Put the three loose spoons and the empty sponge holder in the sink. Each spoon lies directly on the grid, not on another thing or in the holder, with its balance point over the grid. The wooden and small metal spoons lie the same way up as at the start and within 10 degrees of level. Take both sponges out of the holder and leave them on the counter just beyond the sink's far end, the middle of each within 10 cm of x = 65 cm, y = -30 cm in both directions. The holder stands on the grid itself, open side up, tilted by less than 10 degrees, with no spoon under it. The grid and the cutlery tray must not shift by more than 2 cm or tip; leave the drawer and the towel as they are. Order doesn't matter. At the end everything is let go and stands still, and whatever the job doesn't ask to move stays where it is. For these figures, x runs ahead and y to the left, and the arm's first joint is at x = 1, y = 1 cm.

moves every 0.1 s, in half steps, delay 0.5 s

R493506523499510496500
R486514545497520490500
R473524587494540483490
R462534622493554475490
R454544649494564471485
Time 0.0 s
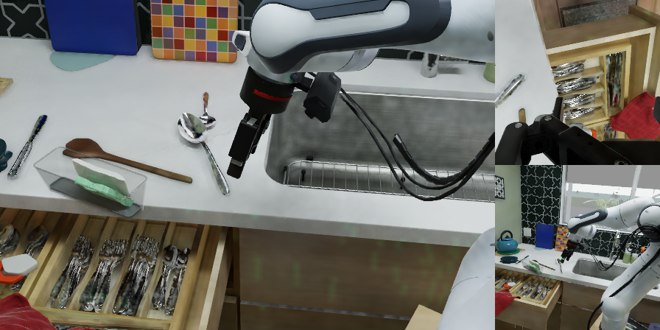C538 R494653446470595490474482405090e591565365

R448550665494568467493
R445554672496572467487
R443554674496572467493
R446550666498570469488
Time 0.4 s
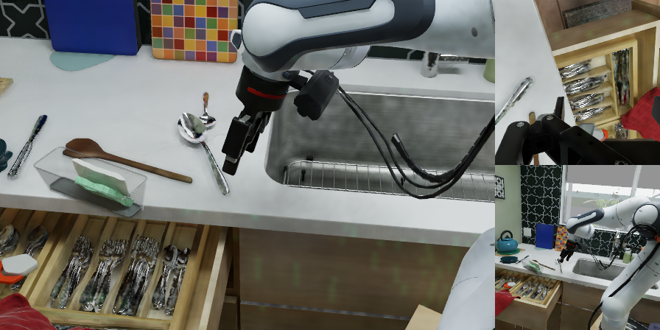C538 R492654453474596491460481410079e583564369

R449546659500568472494
R459536632499558478493
R466526606500548482500
R477514568500530488500
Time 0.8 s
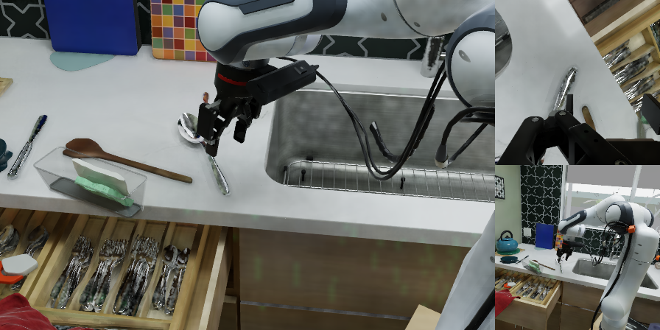C538 R485661475486599497429488431065e562565381

R485502538497518494500
R492494517496510497500
R497490508496506501500
R499492504496506501500
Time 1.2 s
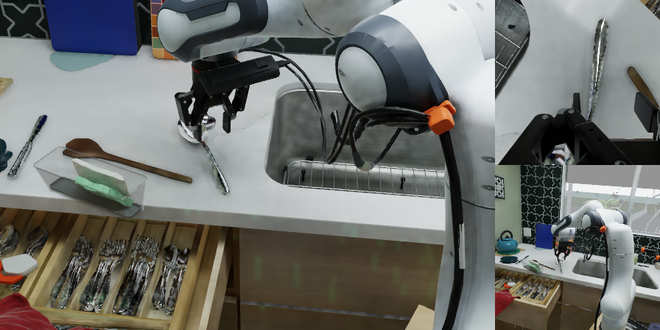C538 R479668495498600501411498455057e544572393

R502494500496506501500
hold
hold
hold
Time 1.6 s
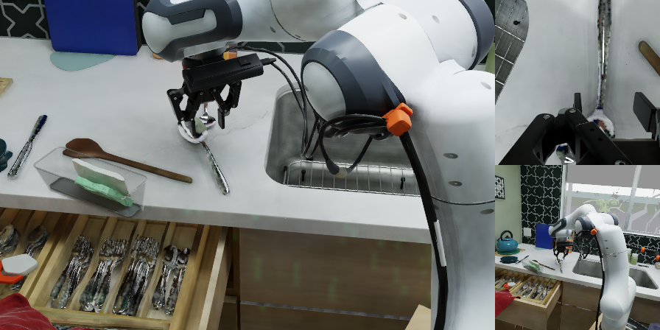C538 R477669499501600502408502460057e538576397

R498504500
hold
hold
hold
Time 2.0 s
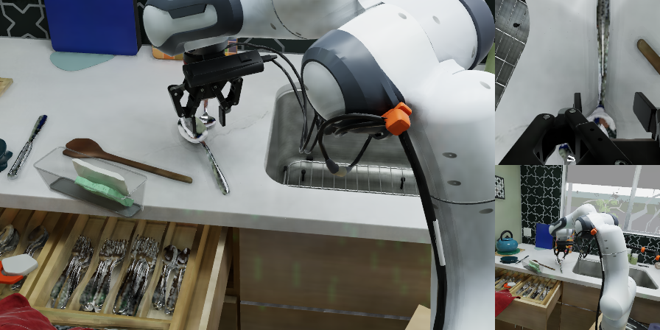C538 R478668499500600500407500462057e538576398

hold
hold
R495522505500498500483
R491546511500498500483
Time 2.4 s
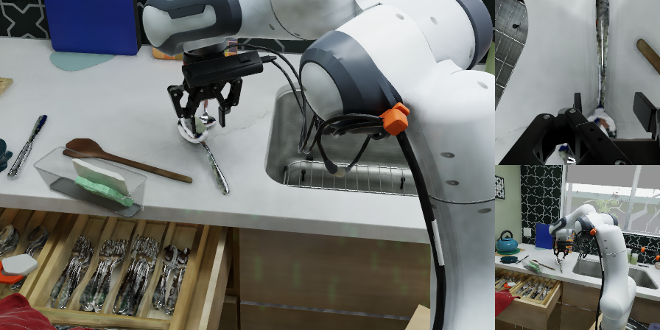C538 R477669499501600500407500462057e537576398

R488568513500498500483
R488582515502498500494
R492576513
R495564509
R497548506502496502500
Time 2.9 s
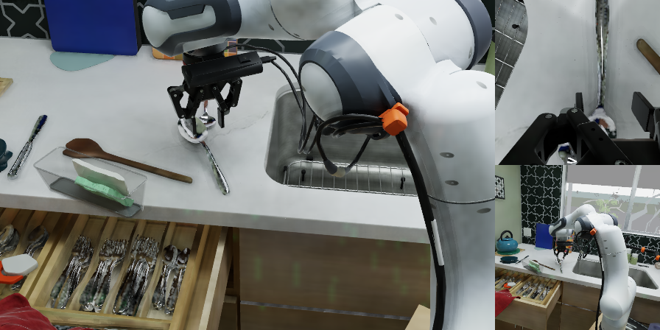C538 R477670499501600499407500463044e536577399

R500536502501494504500
R500522500501494504500
R502512498503494504500
R500506498503494504463
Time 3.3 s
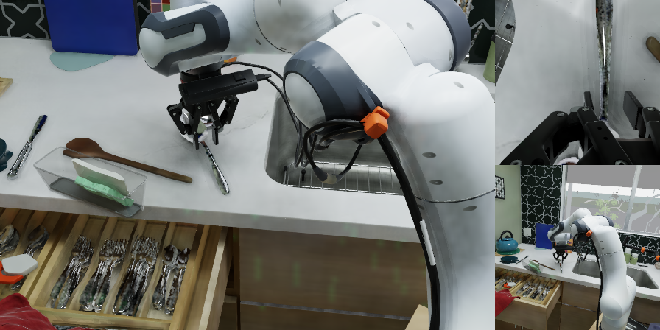C538 R476681501502600499407502464038e533580401

R501504496501494504463
R501504496501494504466
R501504496501494504476
R503504494501494504486
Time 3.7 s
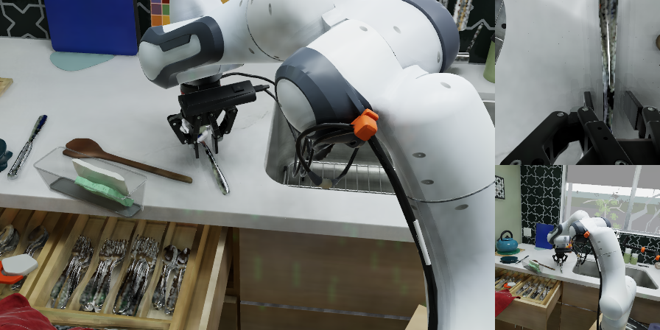C538 R476685502502600499407502464038e531582402

R503504494502496502490
R505502493500498502490
R505502493500498500490
R505502493
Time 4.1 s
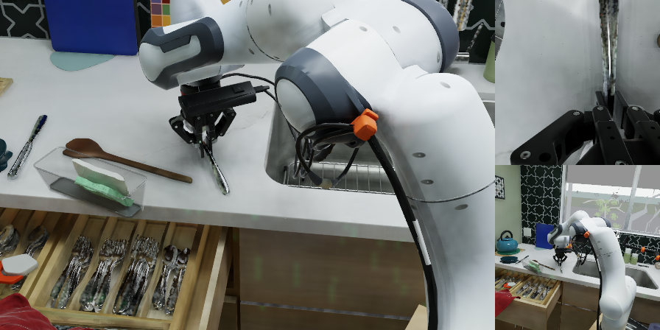C538 R475686502502600499407501463011e531582402

R503502494
R503502496
hold
hold
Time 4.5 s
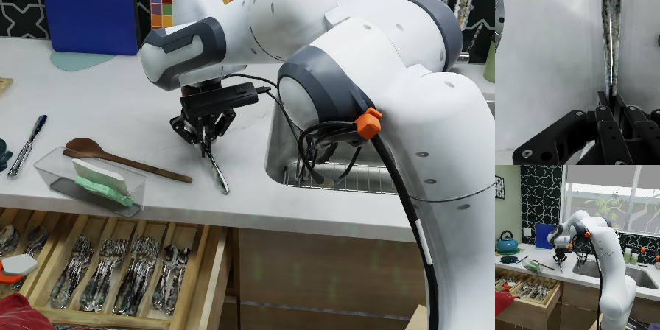C538 R475686502500600500408500462010e532581402

hold
hold
hold
R502482500
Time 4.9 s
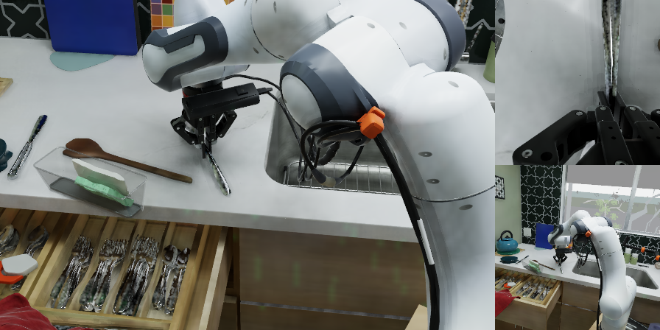C538 R476686501500600500408500461010e533581402

R502462500
R502440498
R502416500
R499422504
R499436508
R501458510
R500472512
R500480512
R499488508
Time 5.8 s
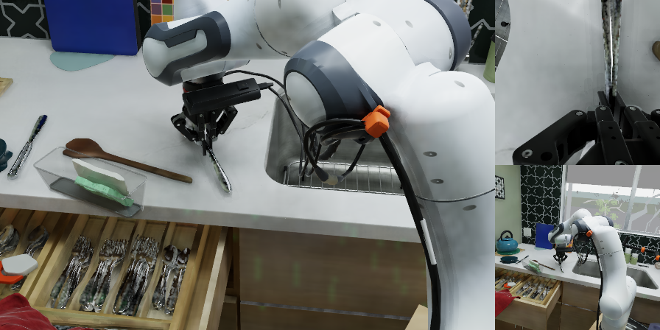C538 R476680500500600499408499461010e534579401

R497494506
hold
R498504502
R498504502
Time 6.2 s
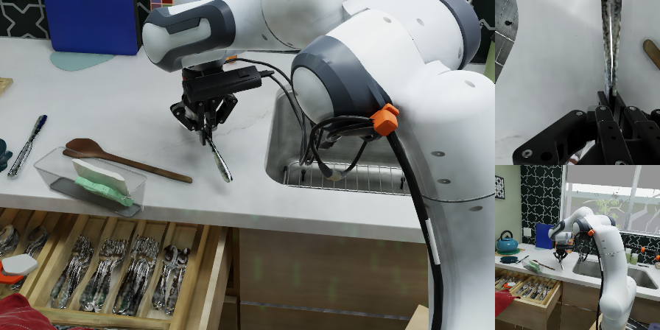C538 R476676500500600499408500460010e535578400

R500506502
R500504502
R500504502
hold
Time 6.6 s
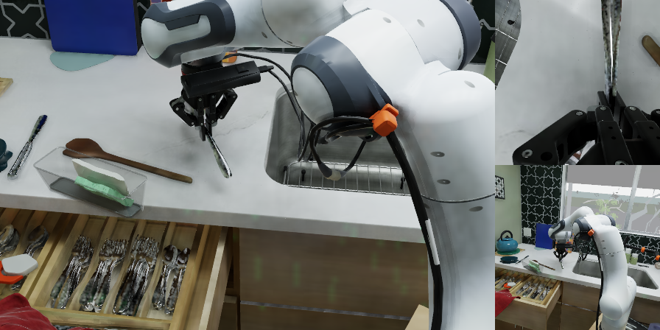C538 R476674501500600500408500461010e535578400

hold
hold
hold
R528500502500488502490
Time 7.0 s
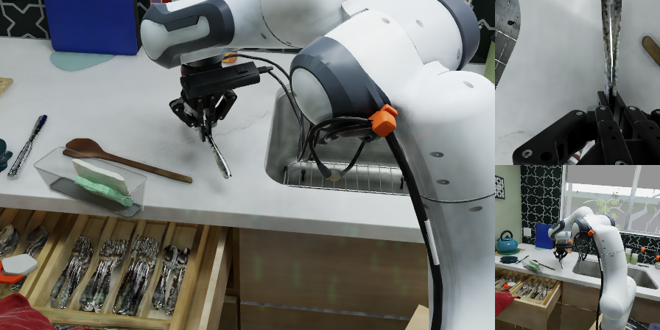C538 R476675501501600500408501462010e535578400

R556500503500474502490
R607502502500450502490
R648502497498432502490
R675500490497420506490
R684496484499414508490
R684496478499410508490
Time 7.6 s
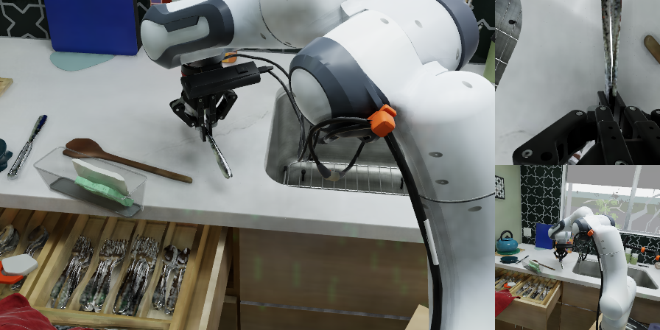C538 R478675502502600500409501458010e536578400

R679496473499408508490
R673498470499408508490
R671498474501406510490
R665518475501406510490
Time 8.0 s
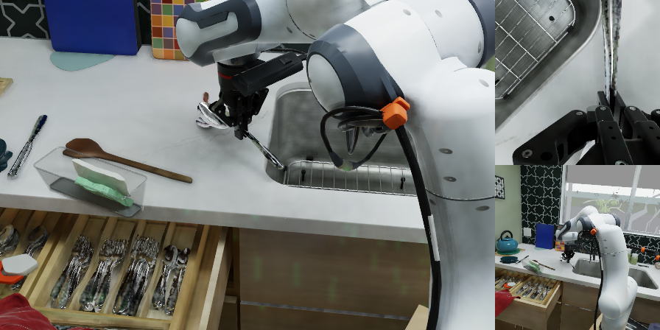C538 R501676506504600499429502430010e543575399

R660536479503408508490
R628582480503430508490
R597620480503450506490
R551654482503470506490
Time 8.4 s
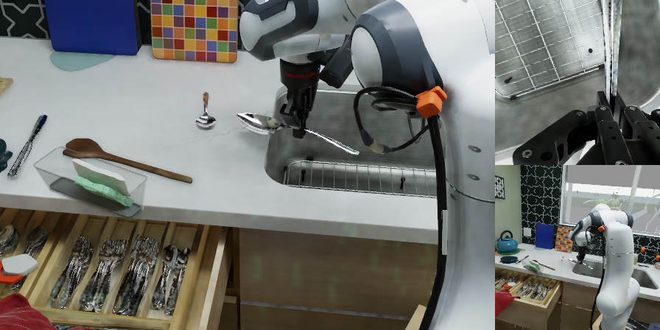C538 R530676506504600498466500406010e553570397

R522676489503484506490
R503686494503490506490
R498690500501494504490
R498670502501496504490
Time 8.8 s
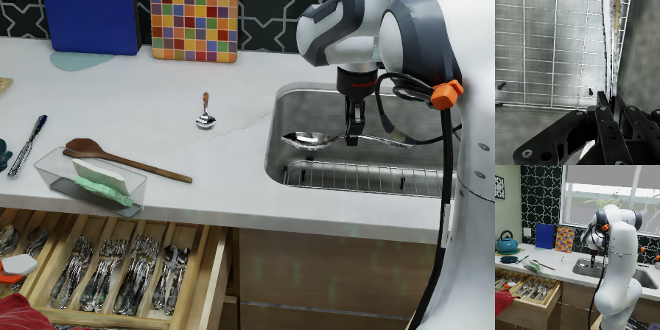C538 R554685504503600499502498400010e558570398

R499648504
R501612508503498504490
R500582514505498507490
R498556514505498507490
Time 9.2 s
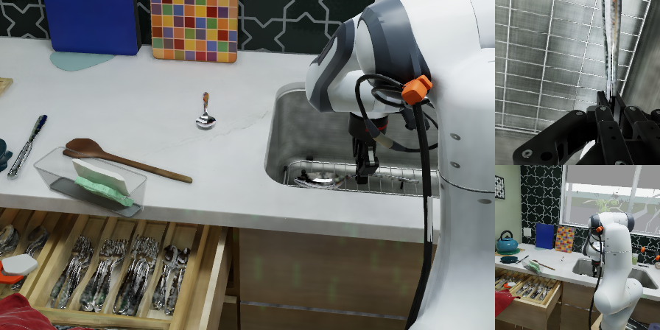C538 R556711502502600499508498400010e553576407

R498540514505498507490
R496522512505498507490
R497510510505498507490
R497502506503500508490
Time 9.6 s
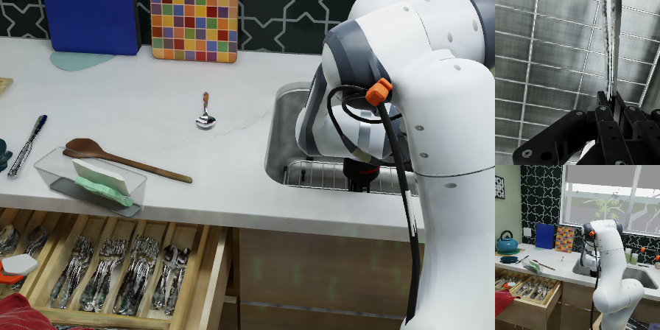C538 R557732501503600498508497400010e547585418

R497500506503500508490
R497500504503500508490
R498498502503498506490
hold
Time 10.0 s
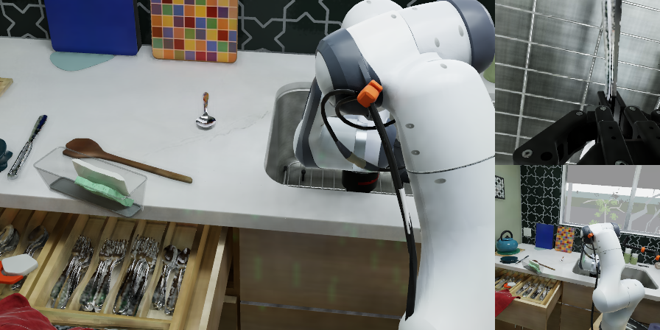C538 R557737502504600498509498400010e546588422

R496496497
R497496496
R497496496
R499496494
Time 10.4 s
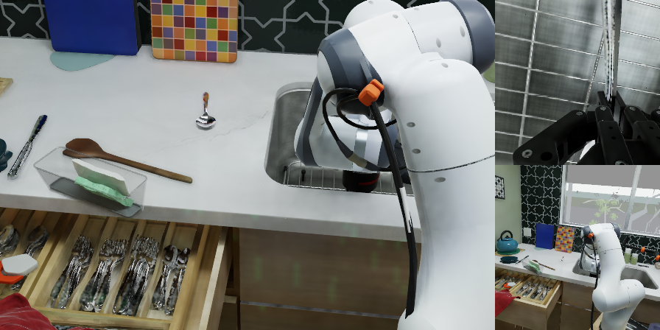C538 R557737503501600499509499400010e547589422

R501496494
R501496494
R501496494
R501496494
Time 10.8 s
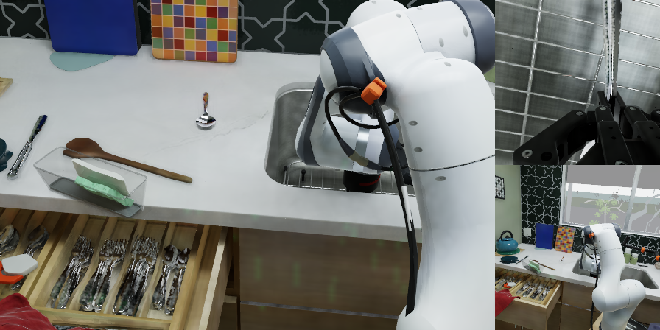C538 R556737504500600500510500400010e547589423

R501498496
hold
hold
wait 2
R500500500500500498516
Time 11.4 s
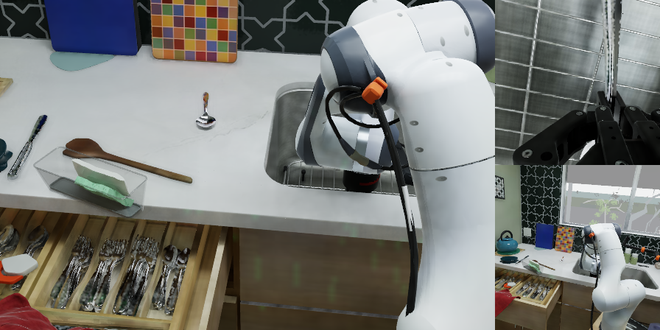C538 R556737503500600500510500400010e547588422

R500500500500500498516
R500500500500500498516
R500500500500500498507
R500476500
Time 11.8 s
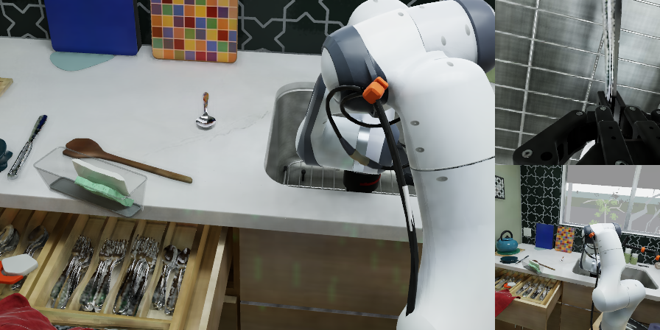C538 R556736503500600500510500400010e548588422

R500452500
R500412500
R499378494
R489350494
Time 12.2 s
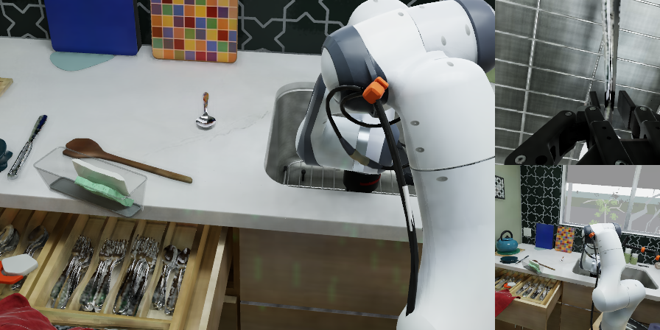C538 R556736503500600500510500400026e548587421

R478334495496504501500
R460332501496504501500
R449338507496504499500
R431354521496520497500
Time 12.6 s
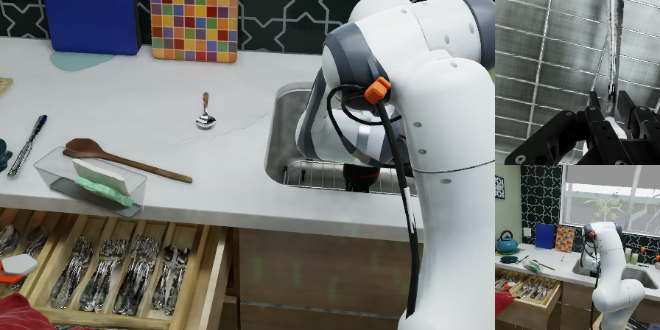C538 R556728505500600502511502401026e549583417

R419370536497536496500
R407394548499558496508
R397412559499572496508
R390434568499582496511
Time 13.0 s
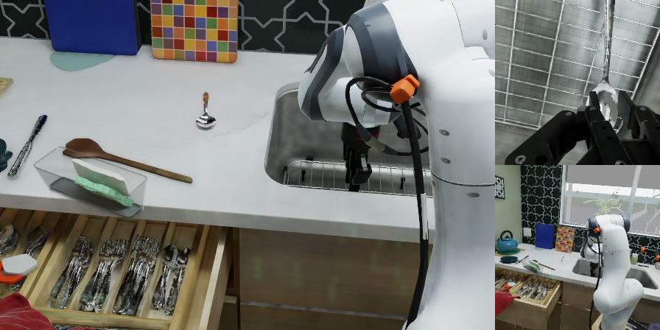C538 R550703506498600502512502401026e553575406

R385450576499588496505
R378472583497590496508
R372488588497592496500
R365500591496592497507
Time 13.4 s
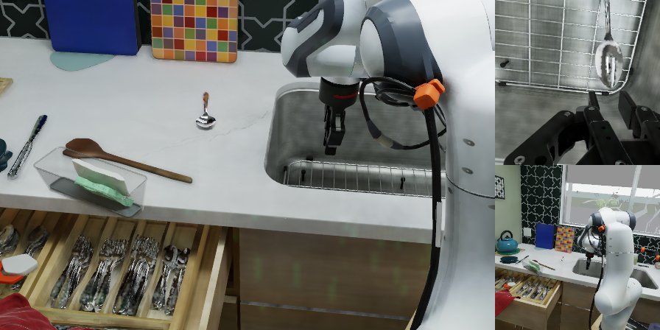C538 R535684511495600503489503401034e554572400

R363506595498592498500
R361508595498590500508
R359510595498590500500
R361510593498588500507
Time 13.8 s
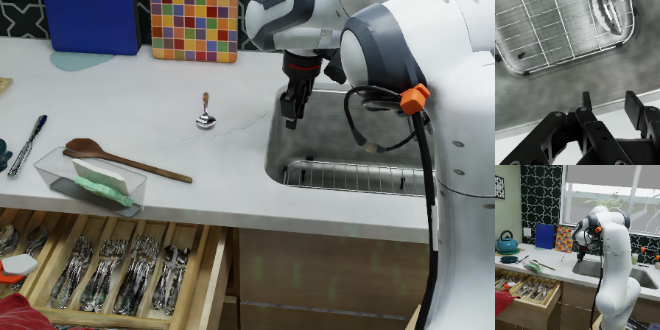C538 R516675519494600505448502414043e547575403

R363510589498584500500
R385514576498570498505
R407520565498556498500
R443524547497536496500
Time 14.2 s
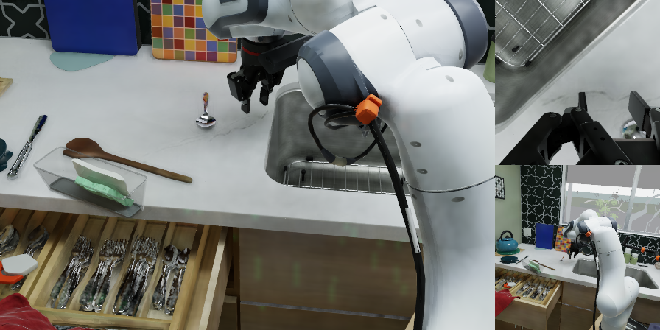C538 R495673529493599508416498446051e536585411

R472526533497520494500
R489524521497510494500
R494522511497508496500
R495522505497506496500
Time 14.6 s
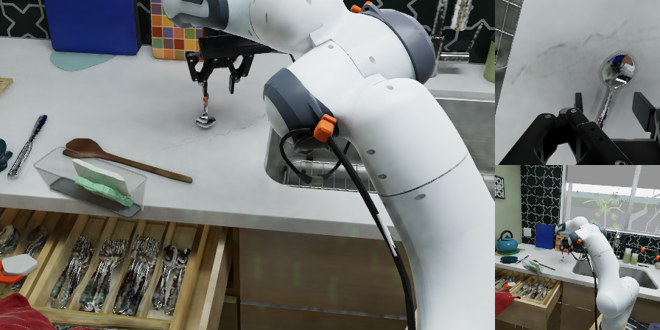C538 R477671538492599510402495480056e528597419

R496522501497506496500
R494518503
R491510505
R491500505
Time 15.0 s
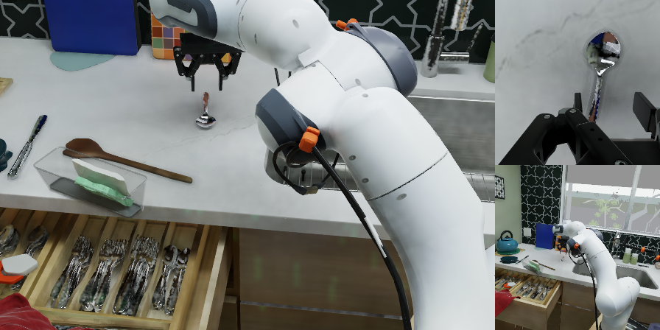C538 R474671542494599511401495487056e526605424

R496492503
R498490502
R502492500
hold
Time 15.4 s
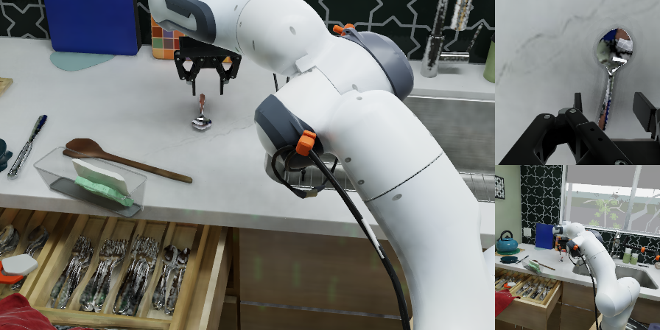C538 R474675542496599509401497490056e526608425

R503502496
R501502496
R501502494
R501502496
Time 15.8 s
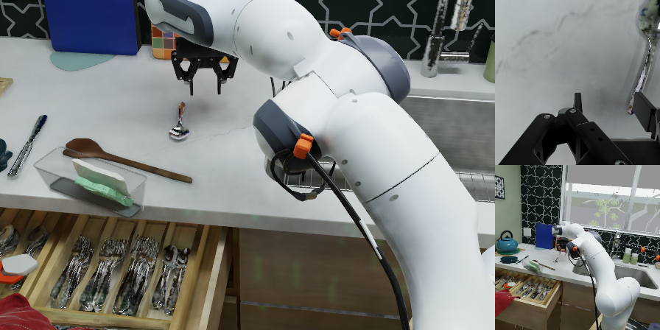C538 R473674543496599510401497489056e526609426

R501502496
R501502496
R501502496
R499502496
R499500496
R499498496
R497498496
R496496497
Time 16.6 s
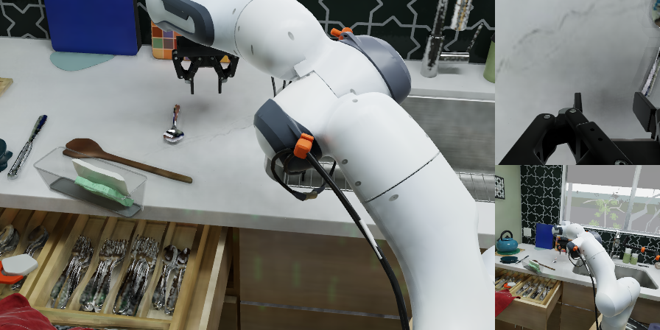C538 R474674543496599510401497490056e526609426

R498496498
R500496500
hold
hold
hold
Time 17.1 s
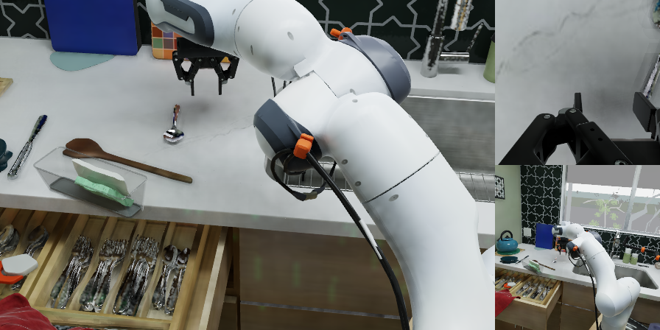C538 R474674542496599510401497490056e526609426

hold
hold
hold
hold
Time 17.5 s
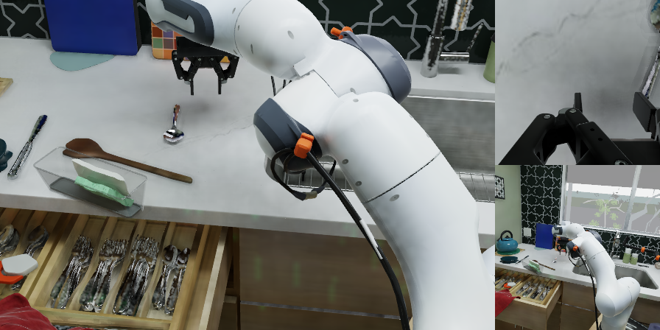C538 R474674542496599509401497490056e526608425

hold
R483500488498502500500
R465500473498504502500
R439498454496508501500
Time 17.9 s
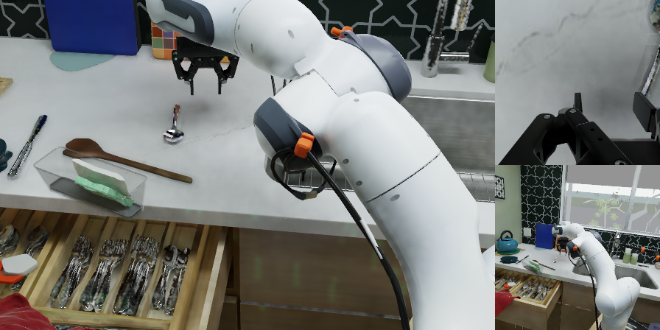C538 R474674542496599510401497490056e525608425

R421496439494514501500
R423496440494516501500
R437496445494516501500
R466498465494512499500
R490498481494510499500
R507498493496508499500
